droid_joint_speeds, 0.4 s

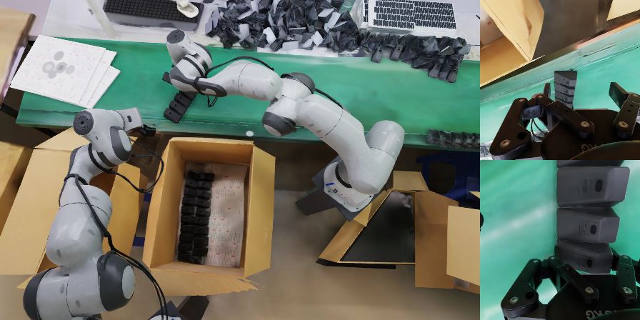R joints 21 72 -9 -43 10 114 83, 761 -249 9, -1 0 -100, 93 38 -1, 68. L joints -30 38 -2 -88 -18 143 50, 655 34 167, 17 -35 -92, 92 38 3, 88. Camera 91 12 1198, 20 -17 -97, -64 -77 0

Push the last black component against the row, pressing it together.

[0.05, -0.03, 0.00, -0.05, 0.00, 0.02, 0.04, 0.68, -0.11, 0.56, 0.00, 0.57, 0.07, 0.02, -0.14, 0.00]
